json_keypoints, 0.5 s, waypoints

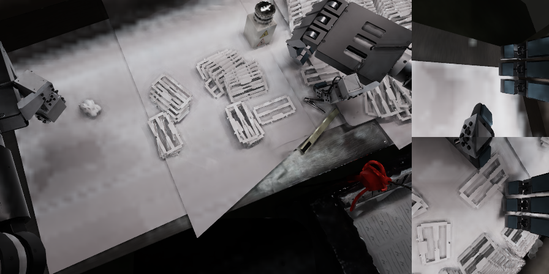R 593 -199 19, 15 -19 -97, -97 -22 -11, 58, tips -111 -59 135, -120 -125 135, -93 -142 134, -71 -162 129. L 488 363 120, -9 17 -98, 45 89 12, 43, tips -109 64 133, -109 113 132, -84 131 132, -61 150 125. Camera 288 57 547, 29 -1 -96, -2 -100 0
{"right": {"points": [575.3, -175.6, 135.7, 630.9, -190.4, 23.5, 555.5, -207.2, 15.3], "thumb": [-111.2, -59.5, 134.8], "index": [-119.7, -125.0, 135.0], "middle": [-93.5, -142.2, 134.4], "ring": [-70.6, -162.5, 128.7]}, "left": {"points": [498.2, 342.7, 237.3, 501.9, 391.3, 123.2, 473.9, 335.6, 115.8], "thumb": [-108.7, 63.7, 132.5], "index": [-109.0, 113.3, 132.4], "middle": [-84.3, 131.5, 132.3], "ring": [-61.2, 150.5, 125.0]}}

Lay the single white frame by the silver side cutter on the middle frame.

{"right": {"points": [574.9, -175.4, 134.5, 620.1, -192.3, 21.0, 564.6, -204.7, 15.1], "thumb": [-108.4, -61.9, 133.5], "index": [-112.4, -115.8, 131.7], "middle": [-80.4, -124.8, 130.1], "ring": [-57.7, -144.2, 124.5]}, "left": {"points": [498.3, 342.6, 237.3, 501.8, 390.9, 123.2, 474.1, 336.0, 115.9], "thumb": [-108.7, 63.3, 132.7], "index": [-109.5, 113.9, 132.5], "middle": [-84.1, 131.3, 132.3], "ring": [-61.2, 150.4, 125.0]}}
